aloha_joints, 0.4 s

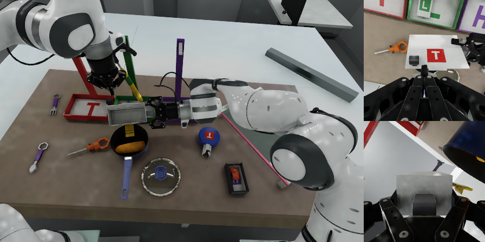R joints 19 30 16 -105 99 120 7, 500 162 173, -10 99 -13, -80 -16 -57, 73. L joints -40 -12 15 -108 4 98 -36, 479 245 332, 0 0 -100, 24 -97 0, 0. Camera 5 0 851, 57 -2 -82, 4 -100 5
[-0.692, -0.207, 0.259, -1.888, 0.068, 1.715, -0.633, 0.00, 0.333, 0.530, 0.272, -1.825, 1.722, 2.089, 0.127, 0.84]

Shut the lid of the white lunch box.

[-0.692, -0.207, 0.259, -1.888, 0.068, 1.716, -0.633, 0.00, 0.252, 0.454, 0.245, -1.923, 1.593, 1.973, 0.437, 0.38]
